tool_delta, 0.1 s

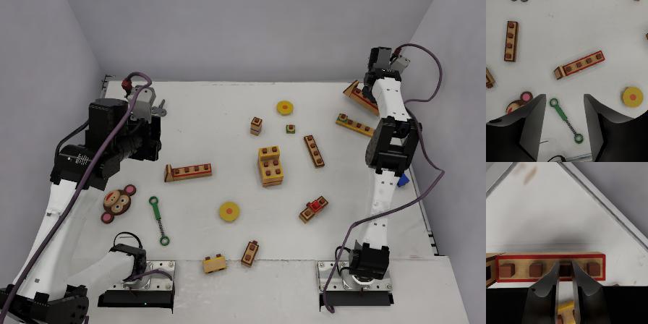R 482 883 765, 51 72 48, 69 -1 -72, 13. L -226 668 431, 16 64 75, 98 1 -22, 46. Camera 965, 1 87 49, 100 -1 0

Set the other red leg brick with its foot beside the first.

R504498489502501500487 L500500500500500500499
